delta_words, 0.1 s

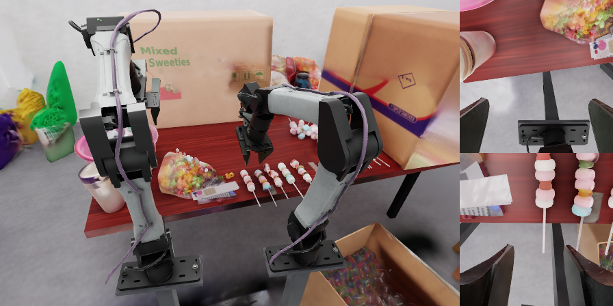R 74 494 663, -13 92 38, 97 3 26, 43. L -252 328 623, -5 89 46, 99 1 10, 87. Camera 637, 0 58 82, 100 0 0

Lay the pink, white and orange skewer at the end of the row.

R right 2 up 5 away 11 tipaway 4 tipright 1 open 1 L right 0 tipaway 0
